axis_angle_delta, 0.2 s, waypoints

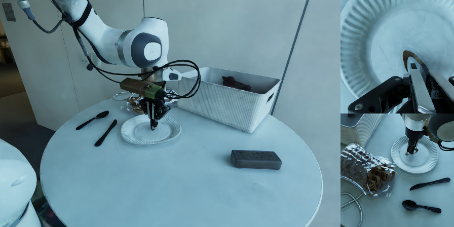R 453 -75 29, 0 2 -100, 20 98 2, 10. Camera -59 -349 354, 83 34 -44, 39 -92 3

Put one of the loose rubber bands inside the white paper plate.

position: 0.4 -0.6 -0.5; rotation: -0.85 0.23 0.48 1.0; gripper: 0.4
